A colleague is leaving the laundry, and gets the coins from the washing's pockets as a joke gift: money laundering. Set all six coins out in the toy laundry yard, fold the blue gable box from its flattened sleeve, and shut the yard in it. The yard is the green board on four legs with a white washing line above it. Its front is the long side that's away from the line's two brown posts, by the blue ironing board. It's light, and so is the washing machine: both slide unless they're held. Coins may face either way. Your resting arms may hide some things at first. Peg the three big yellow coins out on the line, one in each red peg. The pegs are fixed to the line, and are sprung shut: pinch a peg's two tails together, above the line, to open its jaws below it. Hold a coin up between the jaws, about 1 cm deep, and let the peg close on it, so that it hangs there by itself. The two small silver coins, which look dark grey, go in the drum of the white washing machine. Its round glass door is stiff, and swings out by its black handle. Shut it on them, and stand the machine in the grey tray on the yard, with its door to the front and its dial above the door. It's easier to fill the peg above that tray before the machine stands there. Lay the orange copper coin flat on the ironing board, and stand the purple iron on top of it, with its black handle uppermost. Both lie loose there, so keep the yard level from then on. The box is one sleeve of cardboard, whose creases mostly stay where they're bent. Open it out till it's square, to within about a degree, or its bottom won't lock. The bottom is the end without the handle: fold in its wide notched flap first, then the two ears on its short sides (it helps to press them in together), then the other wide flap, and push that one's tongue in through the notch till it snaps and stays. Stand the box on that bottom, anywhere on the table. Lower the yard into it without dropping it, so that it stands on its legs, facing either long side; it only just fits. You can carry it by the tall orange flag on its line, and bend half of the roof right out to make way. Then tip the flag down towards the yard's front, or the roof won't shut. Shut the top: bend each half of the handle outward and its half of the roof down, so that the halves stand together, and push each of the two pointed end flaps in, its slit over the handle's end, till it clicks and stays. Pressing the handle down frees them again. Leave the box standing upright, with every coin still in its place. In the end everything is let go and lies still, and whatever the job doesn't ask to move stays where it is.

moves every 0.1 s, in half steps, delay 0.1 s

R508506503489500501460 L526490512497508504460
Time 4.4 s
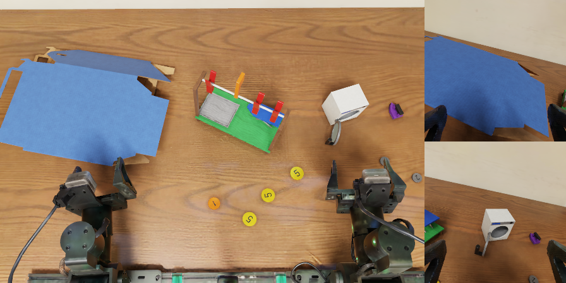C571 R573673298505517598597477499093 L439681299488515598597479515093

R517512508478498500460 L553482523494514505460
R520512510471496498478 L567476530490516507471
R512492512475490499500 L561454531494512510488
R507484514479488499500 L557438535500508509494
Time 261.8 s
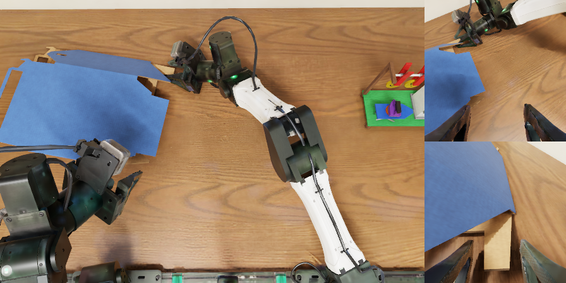C571 R467715374409535520522501598043 L461654291545561565583499444050

hold
R502500499500500500460 L500500500500500500534
R502500499500500500460 L500500500500500500534
R502500499498500501477 L500500500500500500516
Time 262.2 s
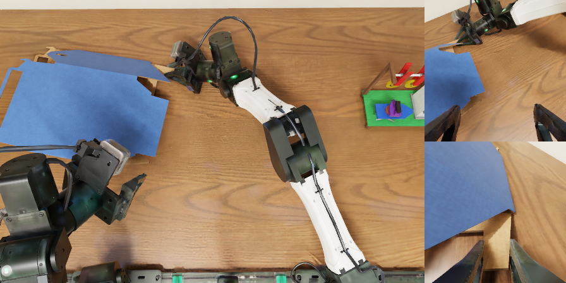C571 R467715374409535520522501598024 L461654291545561565583499444075

R502500499500500500477
R502500499500500500477
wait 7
R523500487500506500490
R543502475500510500490
R562500466498514496490 L496510506491488495500
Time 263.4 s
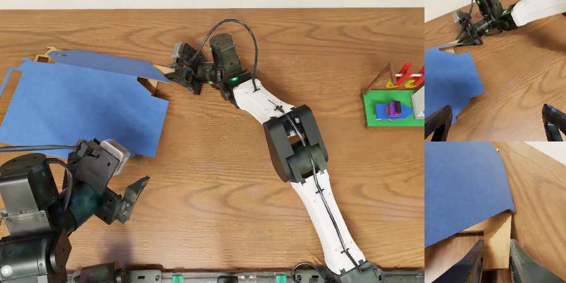C571 R468716372408534521523501597024 L461654291545561565583499444083

R567500464498516496490 L493520512483476492500
R574500469498518496490 L486528518473462490500
R578498474498520496490 L482540522468456489500
R581498475498520496490 L478544524465450488500
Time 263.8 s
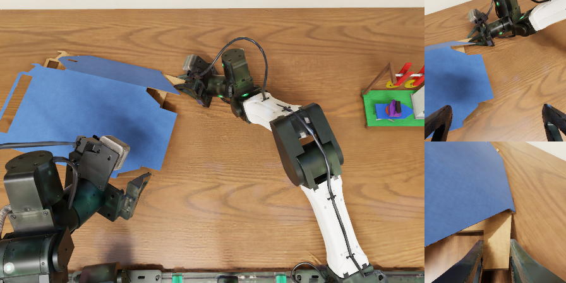C571 R476716364409533526528501596024 L461655292541564565587493451083

R582496477498522496490 L475544523465448488500
R583496478496522497490 L476546520464448488500
R583496478496524497490 L475546523466446489500
R583494478498524496490 L475542523466446489500
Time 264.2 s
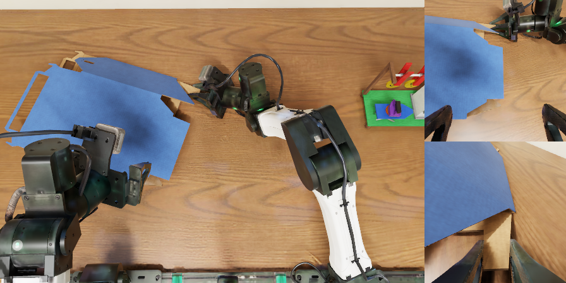C571 R486716358412534533535501594024 L460661295532572561594481473083

R582496477498524496490 L475538523469446490500
R582494477499524498490 L477534522469448490500
R584494476499524498490 L479528521472448491500
R584494476498524496490 L479522521473448490500
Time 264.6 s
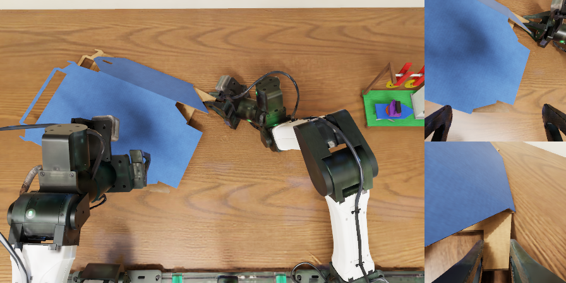C571 R497716352415534541543500590024 L458668298523582553596473500083

R582494477498524496490 L480516523476448491500
R582494477499524498490 L480514523476450491500
R581494475499524498490 L481514525476450491500
R581492475499524498490 L481516525476450491500
